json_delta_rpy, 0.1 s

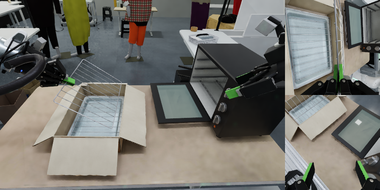R 282 -251 324, 46 48 -74, 72 -69 0, 87. L 436 262 245, 24 -74 -62, -1 -65 76, 4. Camera -67 24 568, 79 -5 -61, -4 -100 3

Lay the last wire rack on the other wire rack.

{"left": {"position": {"x": -0.1, "y": -0.1, "z": -1.2}, "grip": 0.00}}
